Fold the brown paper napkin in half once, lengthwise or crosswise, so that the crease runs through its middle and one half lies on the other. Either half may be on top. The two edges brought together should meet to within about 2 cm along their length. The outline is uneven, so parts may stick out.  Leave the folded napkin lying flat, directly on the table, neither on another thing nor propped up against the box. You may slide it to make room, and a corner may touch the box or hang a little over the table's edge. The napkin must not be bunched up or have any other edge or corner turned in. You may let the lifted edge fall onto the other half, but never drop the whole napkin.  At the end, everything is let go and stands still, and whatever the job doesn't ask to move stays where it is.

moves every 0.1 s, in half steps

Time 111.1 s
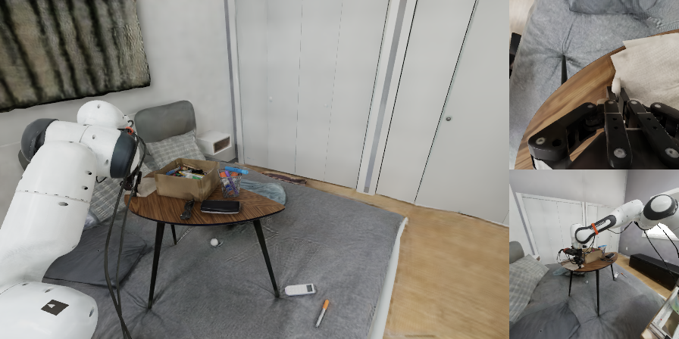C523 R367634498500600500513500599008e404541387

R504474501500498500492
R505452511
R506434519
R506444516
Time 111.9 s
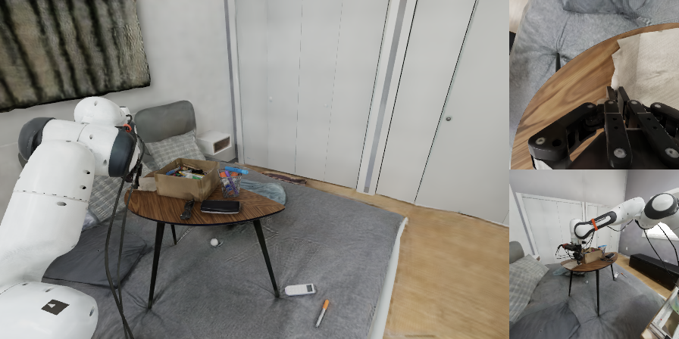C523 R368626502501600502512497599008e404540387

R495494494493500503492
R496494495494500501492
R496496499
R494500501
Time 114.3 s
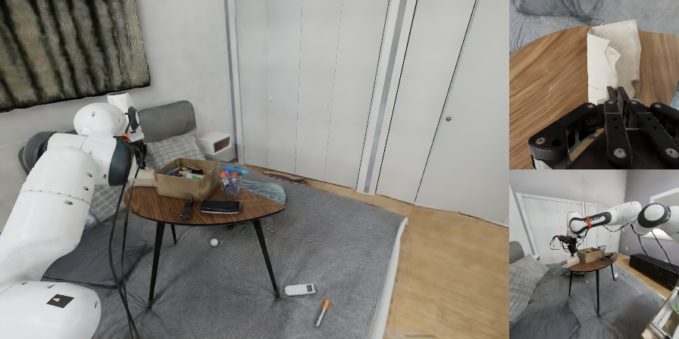C523 R370612523502598521512479597008e399549392

R515542607529500496492
R513542596528500495492
R513550588528500495492
R513556581528500495492
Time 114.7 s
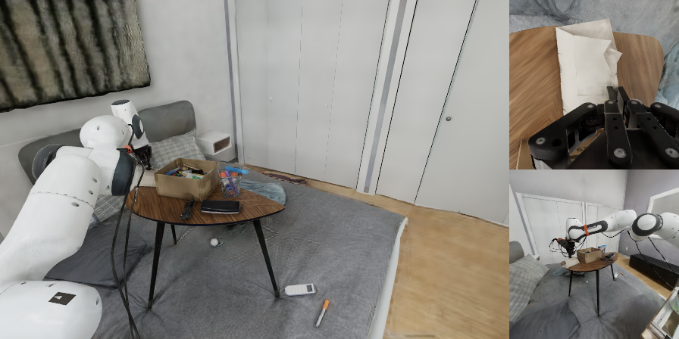C523 R371619536504594533512467594008e397559397

R512556568525500495492
R511558556522500496492
R508544542517502497492
R507532532513504499492
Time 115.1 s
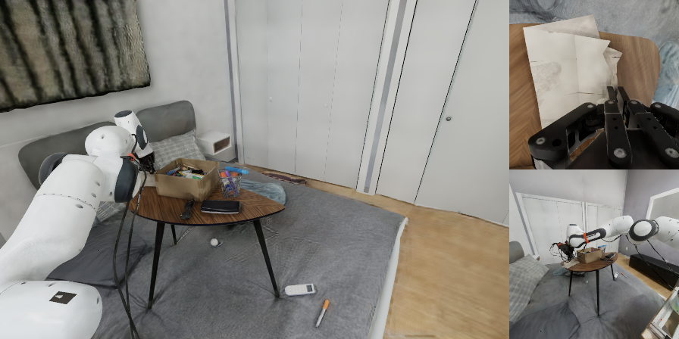C523 R372627542504592539510460591008e396565399

R506518523510504500519
R505508521510504500519
R506504519508504498527
R508502517508504498518
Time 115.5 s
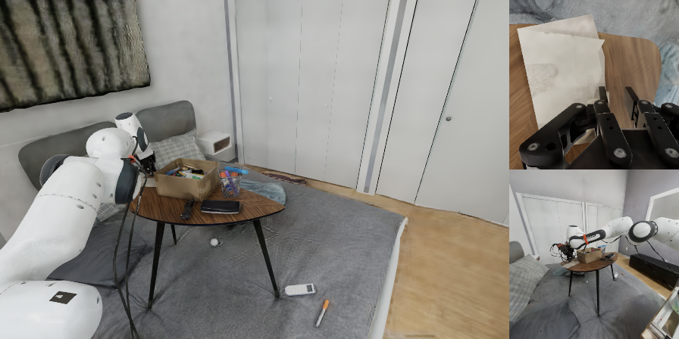C523 R372628543504591540510460591031e396566399

R505488513508504498527
R506474509508504498518
R503446495506504499540
R501418481504504501531
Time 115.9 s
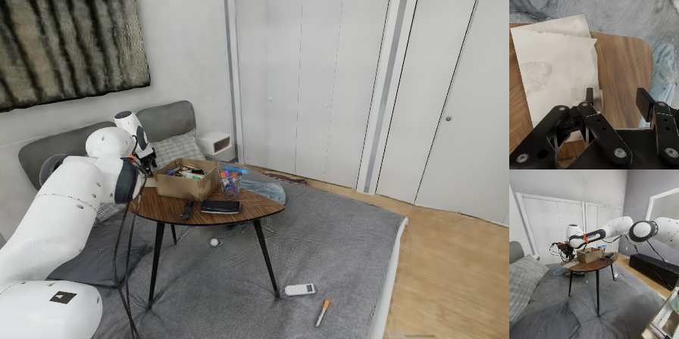C523 R372624544505590543510457590058e396565399

R500402468503504499535
R498402453500504500526
R502436451496504499517
R505472453493504500508
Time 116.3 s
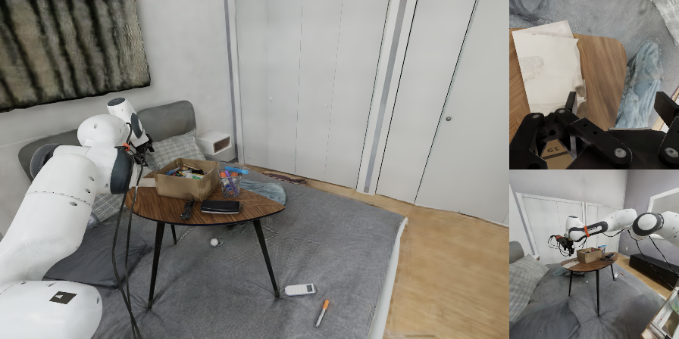C523 R371610543505588546510453588089e396557396

R507498461492504502500
R507512468492502502500
R506512473493502503500
R504508476493502503500
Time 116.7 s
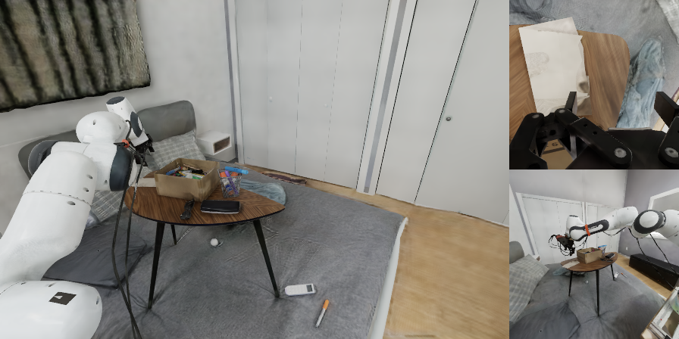C523 R372610541506589545510455589089e397554395

R501504477
R496508481
R494512484
R495514489
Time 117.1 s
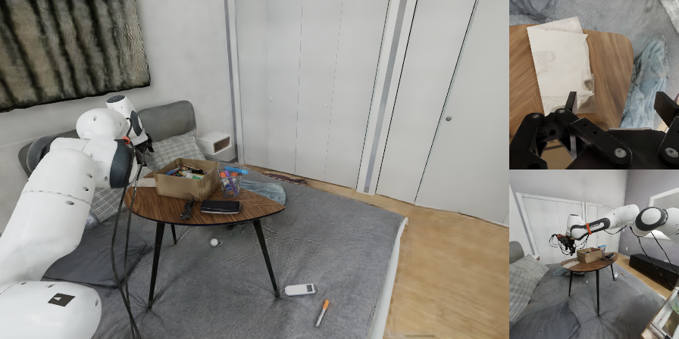C523 R372609539505590543511456589089e398552394

R498510496
R502506501
R502500504
R502498504
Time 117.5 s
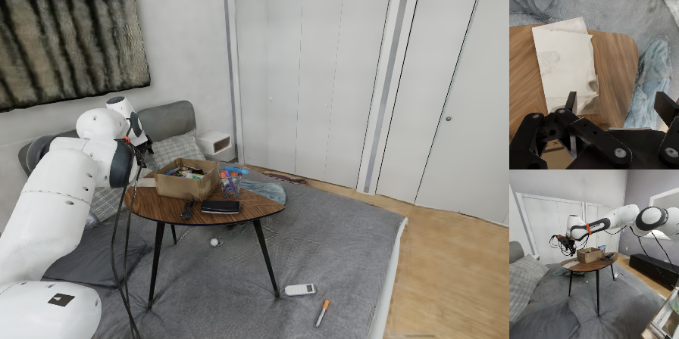C523 R372611538505590542511457590089e398552393

R501498506
R499498504
R499498504
R499498504
R499498504
R499498504
R499498504
R499498504
hold
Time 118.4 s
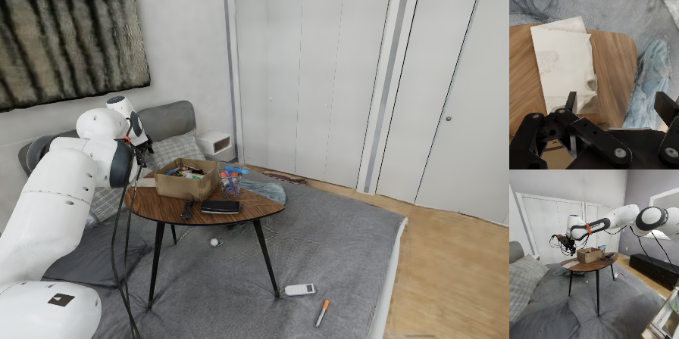C523 R372610538505590543511457590089e398552393

hold
R499504502
R499504502
R499504502
R499504502
R499504502
hold
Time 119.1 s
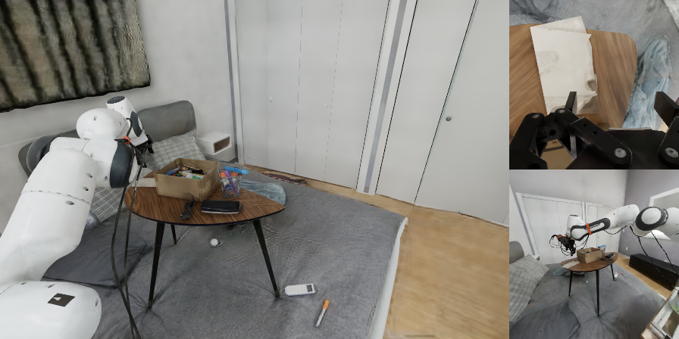C523 R372610538505590543511457590089e398552394

hold
hold
hold
hold
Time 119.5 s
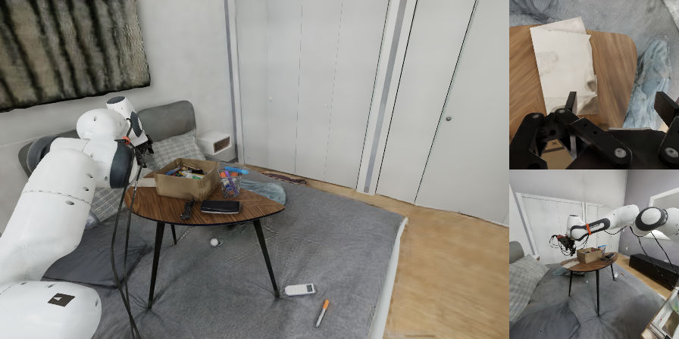C523 R372610538505590543511457590089e398552394

hold
hold
hold
hold
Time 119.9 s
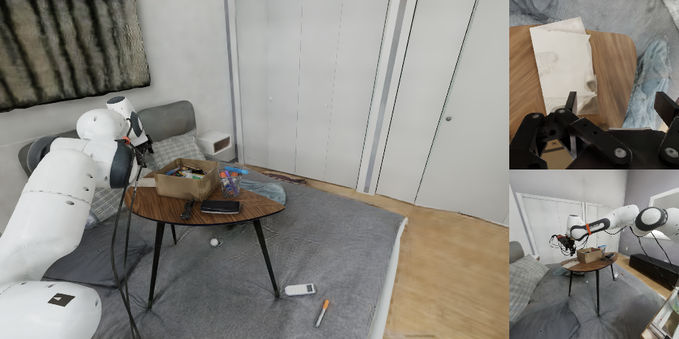C523 R372610538505590543511457590089e398552394

done
